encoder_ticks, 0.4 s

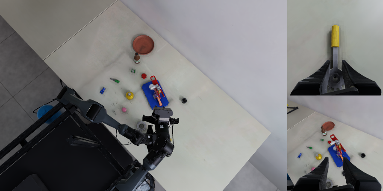R joints 5 70 -70 40 59 -43, 301 -153 348, 53 60 -60, 67 -73 -14, 30. L joints -73 143 -116 18 45 -41, 216 -241 32, 35 -33 -88, -68 -73 0, 25. Camera 105 -255 1337, 18 20 -96, 73 -68 0
2109,2848,1248,2507,2718,1563,30,1216,3674,729,2249,2557,1585,25

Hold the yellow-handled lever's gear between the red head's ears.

2109,2848,1248,2507,2719,1563,30,1221,3705,697,2259,2546,1587,24
